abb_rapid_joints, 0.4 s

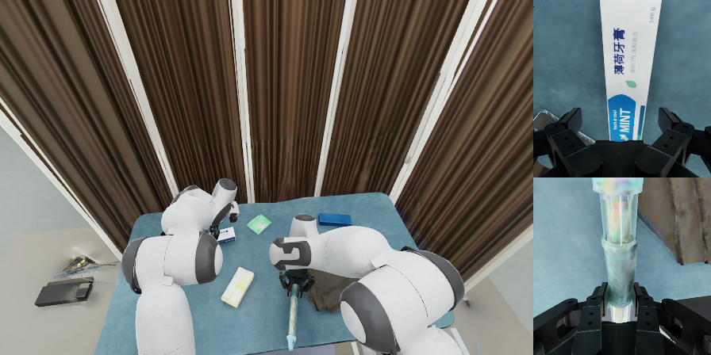R joints 31 6 -10 -142 18 127 -28, 338 -69 95, -40 9 -91, -17 -99 -2, 26. L joints 0 31 -2 -106 31 133 4, 636 288 90, 1 36 -93, -96 -26 -11, 85. Camera -77 33 1138, 71 -1 -71, -3 -100 -1
T_ROB_R: MoveAbsJ [31.4,6.5,-9.6,-142.2,18.1,126.6,-27.9], vmax, fine, tool0;
T_ROB_R: g_MoveTo 26.4;
T_ROB_L: MoveAbsJ [-0.1,31.5,-1.8,-106.3,30.8,133.0,4.4], vmax, fine, tool0;
T_ROB_L: g_MoveTo 84.9;

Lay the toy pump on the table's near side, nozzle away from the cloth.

T_ROB_R: MoveAbsJ [32.0,7.4,-7.9,-144.2,29.4,133.9,-12.5], vmax, fine, tool0;
T_ROB_R: g_MoveTo 10.2;
